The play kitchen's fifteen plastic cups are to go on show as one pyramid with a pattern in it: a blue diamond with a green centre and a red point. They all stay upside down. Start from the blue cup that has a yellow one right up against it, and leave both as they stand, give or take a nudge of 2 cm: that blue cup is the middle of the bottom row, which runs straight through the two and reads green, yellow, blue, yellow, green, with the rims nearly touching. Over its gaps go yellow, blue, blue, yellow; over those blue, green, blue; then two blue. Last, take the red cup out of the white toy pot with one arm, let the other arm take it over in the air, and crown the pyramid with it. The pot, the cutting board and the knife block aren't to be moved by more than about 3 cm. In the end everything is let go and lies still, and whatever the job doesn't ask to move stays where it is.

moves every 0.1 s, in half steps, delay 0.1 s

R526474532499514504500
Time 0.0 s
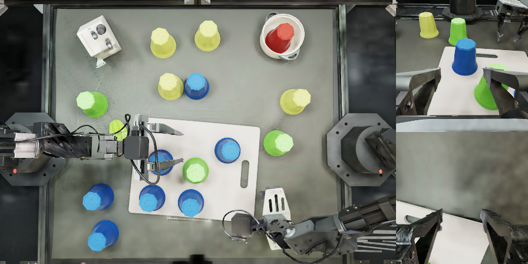C587 R547707210494599516511516402055 L491683250593535499501502600054

R553448562498528506500
R560426583495540509500
R562422592495542511500
R558424597495544511500
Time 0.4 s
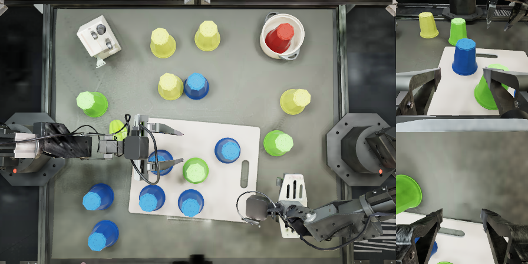C587 R557697223493599515491515401055 L491683250593535499501502600054

R555426600495544511500
R549428603497544510500
R544428605497544510500
R535428607495542509500
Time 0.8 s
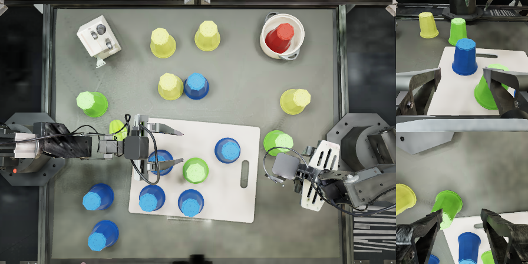C587 R566684242491598515465511407055 L491683250593536499501502600054

R530428610496542507500
R517456581498532506500
R504480553498522506500
R497496532498514506500
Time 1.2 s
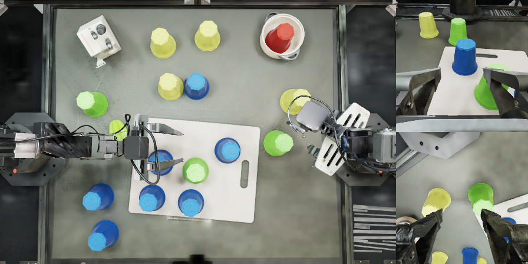C587 R571676257491598515447508416055 L491683250593536499501502600054

R495502532499512504500
R497504532499512504500
R500506523499510502500
R498510522499510502500
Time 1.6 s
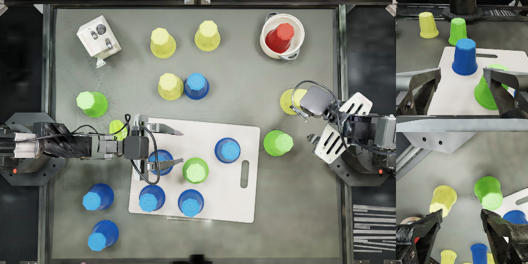C587 R571677263489598516440506420055 L491683250593536499501502600054

R497512524499510502500
R498516529499512502500
R498518531498512501500
R498518531498512501500
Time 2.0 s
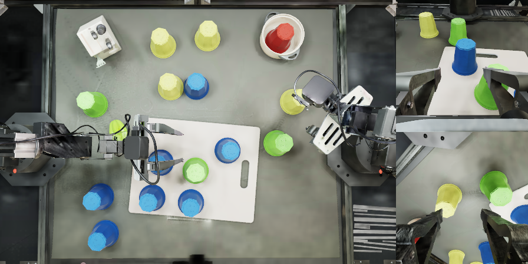C587 R571679267488598516436505424055 L491683250593536499501502600054

R498514522498510501500
R497516520499510502500
R496518522499510502500
R497520524498510499500
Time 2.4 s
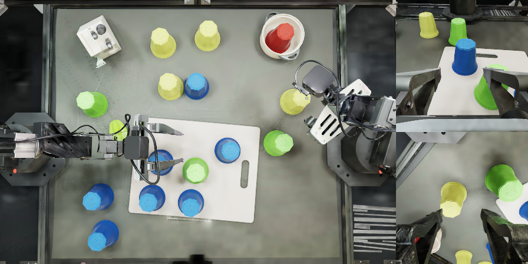C587 R571681271488598516431504428055 L491683250593536499501502600054

R497520524498510499500
R496516522499510502500
R497516520499508502500
R496514515498506499500
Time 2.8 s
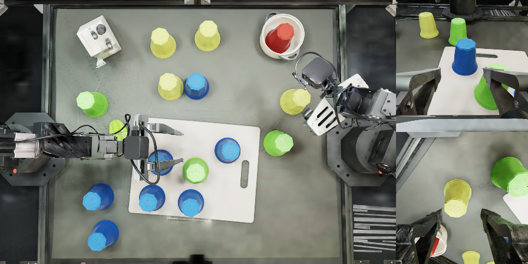C587 R571684275488598517427503432055 L491683250593536499501502600054

R496514513498508499500
R497512512498506501500
R497512512499506502500
R497510512500506500500
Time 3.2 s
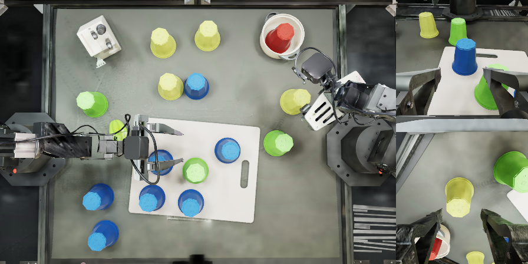C587 R571686277488598517424502435055 L491683250593536499501502600054

R497510510498506499500
R497508512498506499500
R497510512
R495510509499504502500
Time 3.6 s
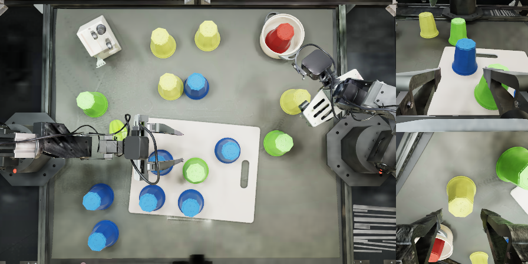C587 R571687279488598517422501437055 L491683250593536499501502600054

R495508509499504502500
R498508508
R497508510500504500500
R497510510500506500500
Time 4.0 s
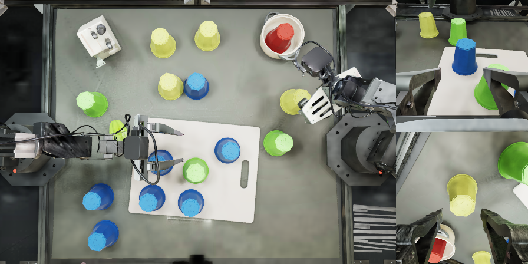C587 R570688280488598517421501438055 L491683250593536499501502600054

R497510510
R497510510498506499500
R497508510498506499500
R496506507
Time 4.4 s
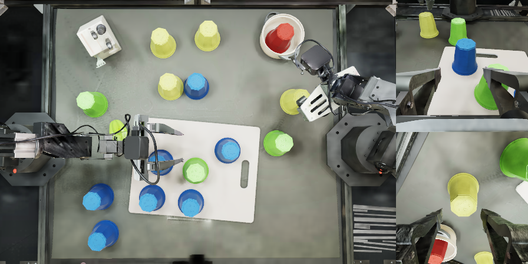C587 R570689282488598517420501440055 L491683250593536499501502600054

R495504505
R495502503
R495500503
hold
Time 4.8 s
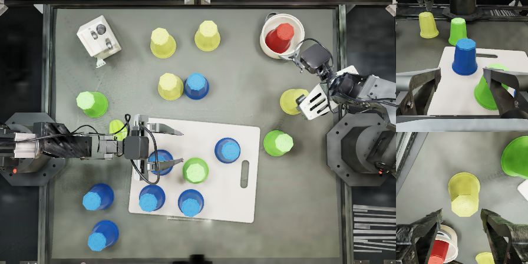C587 R570690282488598517420501440055 L491683250593536499501502600054

hold
hold
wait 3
R497498503
R497496503
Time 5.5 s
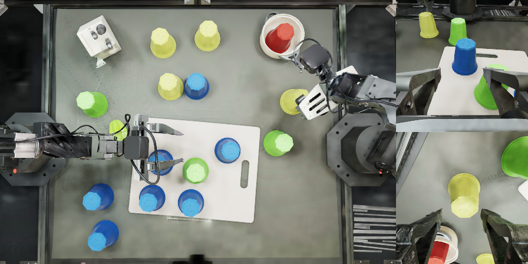C587 R570690282489598517419501441055 L491683250593536499501502600054

R498498501
hold
hold
R498498501
hold
R498498501
hold
R498498501
R498498501
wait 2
R501510498
R499520498
R499528496
R505536491
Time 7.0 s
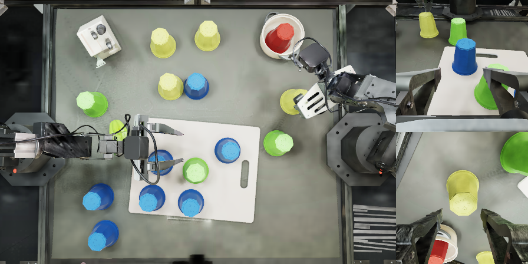C587 R569692283487598517419500442055 L491683250593536499501502600054

R507538491
R507538491
R508532494
R507528491
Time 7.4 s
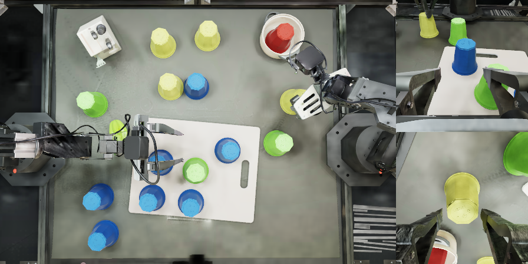C587 R569697283487598517419500442055 L491683250593536499501502600054

R508522494
R508518492
R508514492
R508512492
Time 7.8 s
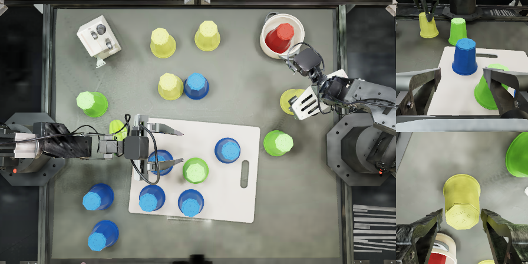C587 R568699283487598517419500442055 L491683250593536499501502600054

R508510492498498499481
R508508492498498499481
R508508494499498498486
R508508492499498498487
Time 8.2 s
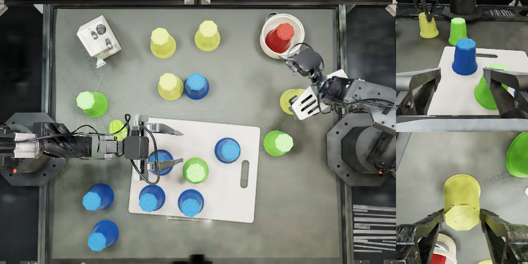C587 R568699283487598517419499442050 L491683250593536499501502600054

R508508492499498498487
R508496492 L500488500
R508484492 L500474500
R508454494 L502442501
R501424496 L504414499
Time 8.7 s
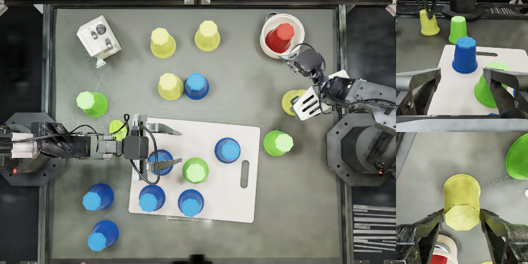C587 R570696282488598516418500442050 L490681250593538499500502600054

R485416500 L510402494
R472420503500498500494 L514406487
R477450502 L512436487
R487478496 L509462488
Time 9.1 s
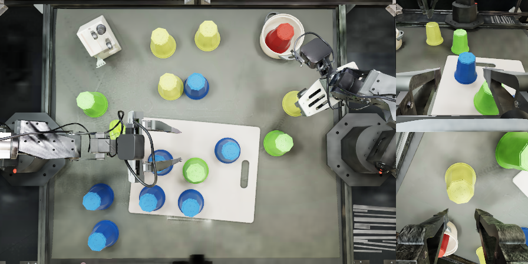C587 R567683283488598517418500442036 L490669250593537500499502600054

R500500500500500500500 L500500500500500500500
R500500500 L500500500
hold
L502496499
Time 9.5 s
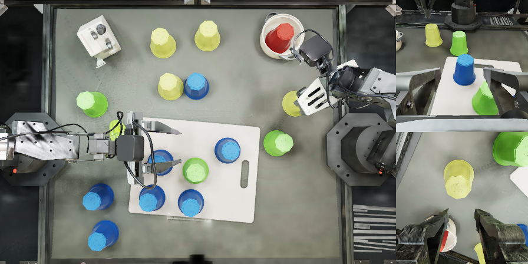C587 R567683283488598517418500442036 L490669250593538500499502600054

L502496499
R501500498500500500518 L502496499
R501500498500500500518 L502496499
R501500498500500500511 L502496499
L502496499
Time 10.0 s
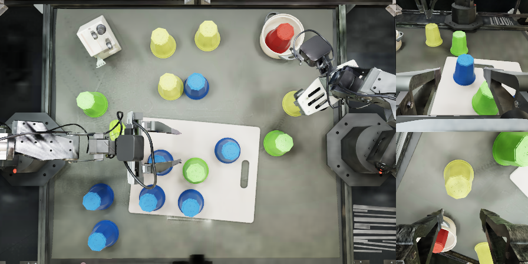C587 R567683283488598517418499443054 L490669250593538500499503600054

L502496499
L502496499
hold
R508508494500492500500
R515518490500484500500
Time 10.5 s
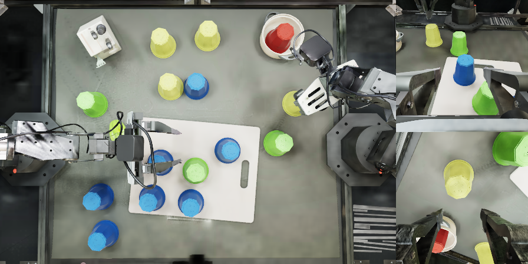C587 R567683283487598517418499442054 L490669250593537500499502600054

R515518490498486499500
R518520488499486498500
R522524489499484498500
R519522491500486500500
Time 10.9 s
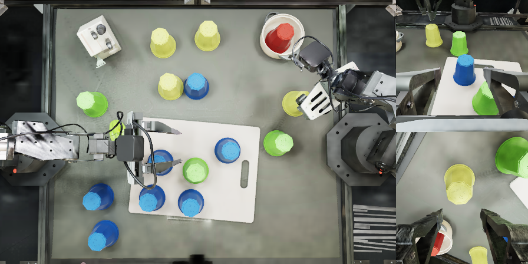C587 R569686281486598515425500434054 L490669250593537500499502600054

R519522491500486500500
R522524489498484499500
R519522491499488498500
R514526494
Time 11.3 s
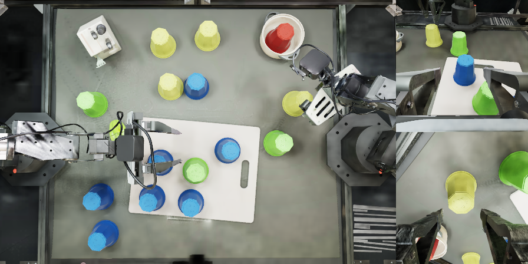C587 R571689280485598514431500428054 L490669250593537500499502600054

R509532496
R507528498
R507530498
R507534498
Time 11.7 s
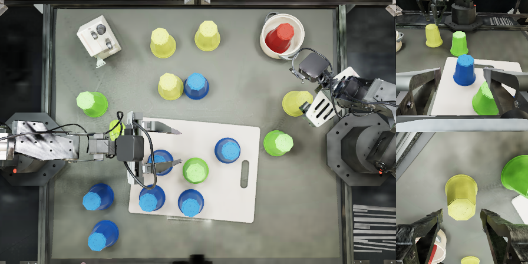C587 R572692279484598514431499427054 L490669250593537500499502600054

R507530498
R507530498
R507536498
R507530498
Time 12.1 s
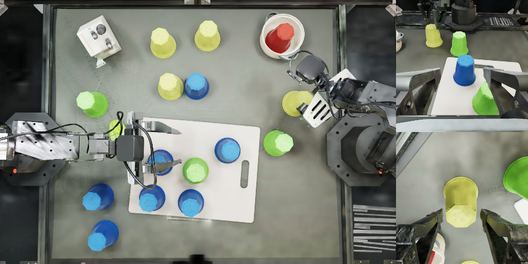C587 R571697279484598514432499427054 L490669250593537500499502600054

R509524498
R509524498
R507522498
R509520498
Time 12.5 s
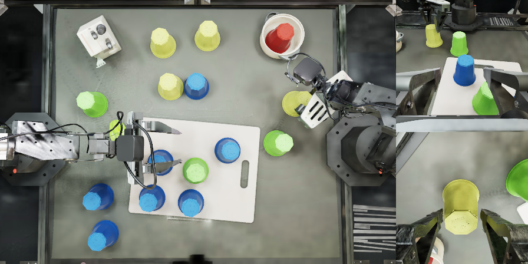C587 R571700279484598514432499427054 L490669250593537500499502600054

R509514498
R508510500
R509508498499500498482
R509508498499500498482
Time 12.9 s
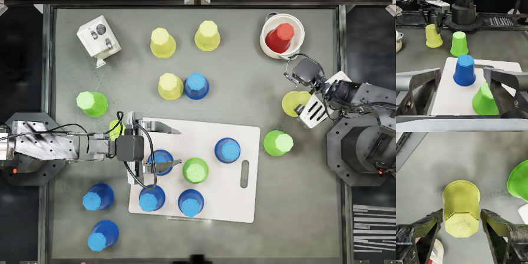C587 R571700279484598514432499427051 L490669250593537500499502600054

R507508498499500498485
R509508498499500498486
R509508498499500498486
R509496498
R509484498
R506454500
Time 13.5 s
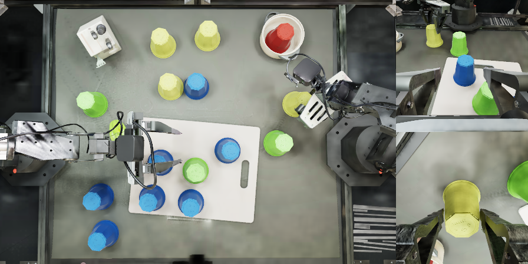C587 R572700279485598513432500427051 L490668250593537500499502600054

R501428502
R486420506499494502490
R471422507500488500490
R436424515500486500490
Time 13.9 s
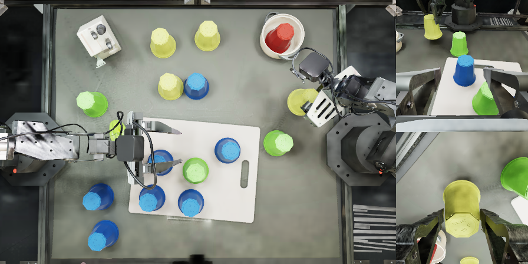C587 R571687280485598513433500426051 L490668250593537500499502600054

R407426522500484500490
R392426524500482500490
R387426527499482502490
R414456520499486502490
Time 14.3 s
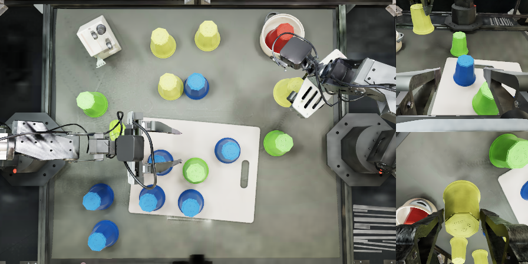C587 R554674285484598512440500420051 L490668250593537500499502600054

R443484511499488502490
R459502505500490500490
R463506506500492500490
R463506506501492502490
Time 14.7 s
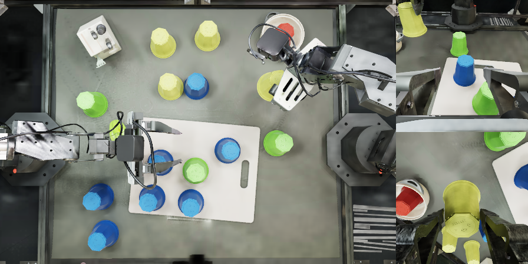C587 R546673287484598510443499418051 L490668250593537500499502600054

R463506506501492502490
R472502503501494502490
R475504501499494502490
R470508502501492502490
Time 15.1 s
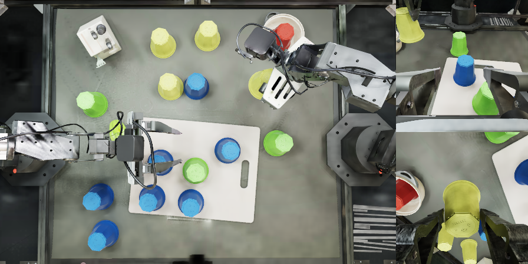C587 R542674288484598510445499417051 L490668250593537500499502600054

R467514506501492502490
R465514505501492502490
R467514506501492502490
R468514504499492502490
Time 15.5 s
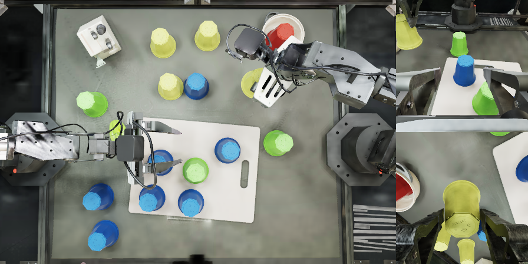C587 R537678289483598510447500415051 L490668250593537500499502600054

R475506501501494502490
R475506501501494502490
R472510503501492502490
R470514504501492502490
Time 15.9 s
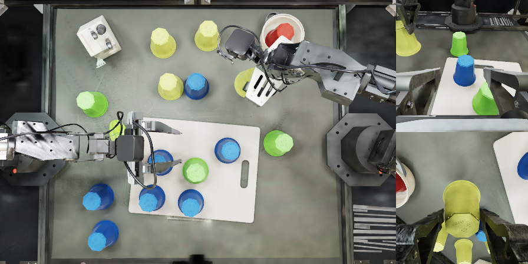C587 R533681290483598509449499414051 L490668250593537500499502600054

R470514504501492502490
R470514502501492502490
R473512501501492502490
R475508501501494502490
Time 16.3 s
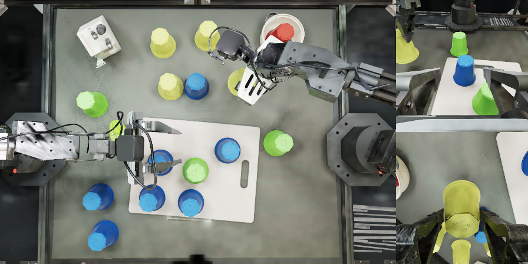C587 R529684291483598509451500413051 L490668250593537500499502600054

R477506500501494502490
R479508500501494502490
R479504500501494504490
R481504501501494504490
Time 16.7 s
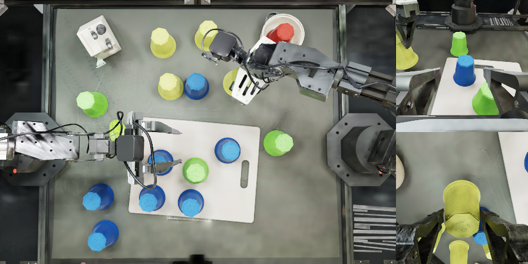C587 R527687292483598509452500412051 L490668250593537500499502600054

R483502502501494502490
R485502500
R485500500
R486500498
